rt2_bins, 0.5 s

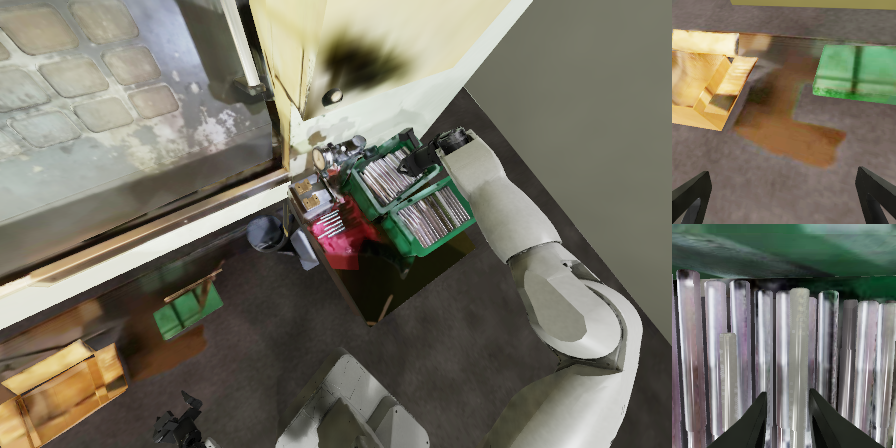R 598 -772 139, 31 -1 -95, -10 -99 -2, 26. L 606 300 -295, 80 11 -59, 2 -99 -16, 89. Base. Head -50 31. Camera 573 -215 788, 7 -35 -93, -72 -66 20

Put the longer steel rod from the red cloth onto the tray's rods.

0 115 127 166 124 111 128 162 128 128 128 128 128 128 3 128 128 128 128 128
